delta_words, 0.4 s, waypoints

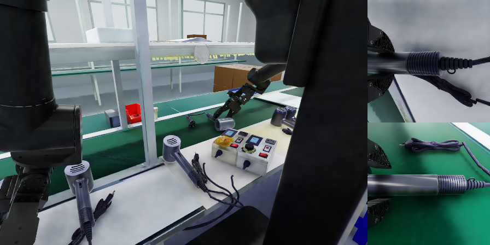R 206 438 1017, -67 73 -12, 72 68 16, 50. L -421 398 304, -61 79 7, -71 -51 -48, 33. Camera 459, 0 40 92, 100 0 0

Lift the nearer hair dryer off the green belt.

R right 2 down 2 away 1 tipaway 0 close 50 L near 1 tipaway 0 open 23
